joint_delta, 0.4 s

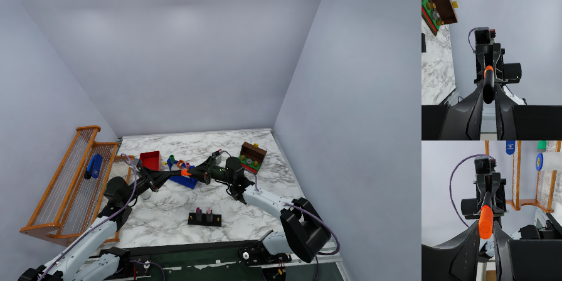R joints 30 77 41 36 -36 90, 272 2 270, 40 92 0, -3 1 -100, 17. L joints -18 58 30 30 33 -89, 272 90 271, 64 -77 1, -3 -1 100, 12. Camera -111 -68 879, 67 -4 -74, -8 -100 -2

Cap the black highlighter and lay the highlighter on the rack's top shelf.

R515521515504461492483 L476501504485536489488
